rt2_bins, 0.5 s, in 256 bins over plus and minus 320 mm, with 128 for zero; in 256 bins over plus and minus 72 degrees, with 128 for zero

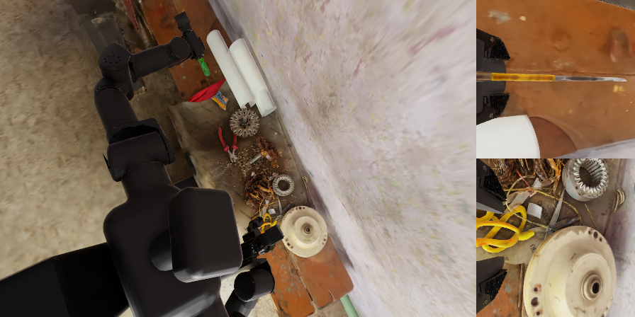R 233 -111 71, 48 4 -88, 9 -100 0, 56. L 298 764 64, 12 49 -86, 99 -1 13, 10. Camera 164 18 1130, 8 17 -98, 90 -43 0

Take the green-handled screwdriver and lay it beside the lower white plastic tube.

0 128 128 128 128 128 128 80 128 128 128 128 128 128 255
